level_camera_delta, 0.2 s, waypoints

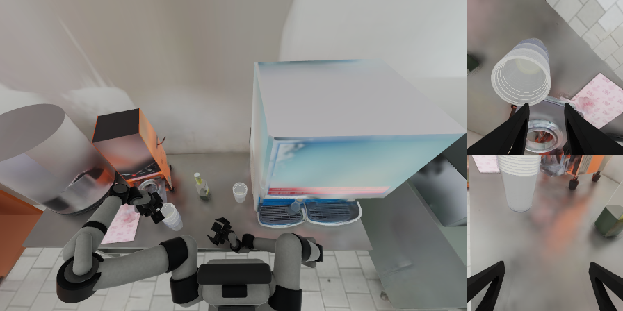R -149 1061 356, -81 37 46, 44 -16 89, 89. L -397 851 368, -1 100 0, -76 -1 -65, 37. Camera 1143, -2 77 64, 100 3 0

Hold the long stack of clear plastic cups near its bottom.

R434511485500502523500 L501502499500500499502
